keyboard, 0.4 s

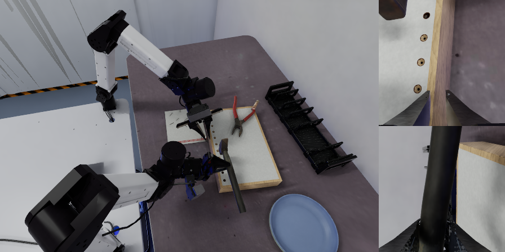R 112 587 258, 97 20 14, -21 98 4, 21. L 64 636 393, 38 73 -56, -92 32 -21, 12. Camera 719, 0 82 57, 100 0 0

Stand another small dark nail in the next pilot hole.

R> x21 L> a6 f2 w21 i13 e10 l1
